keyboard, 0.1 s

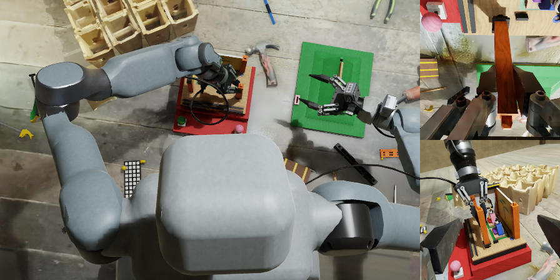R 276 1247 365, -90 19 40, 43 9 90, 80. L 93 1372 395, 49 87 -6, 12 1 99, 16. Camera 1544, 0 99 17, 100 0 0

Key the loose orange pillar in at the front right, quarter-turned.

L> f1 x16
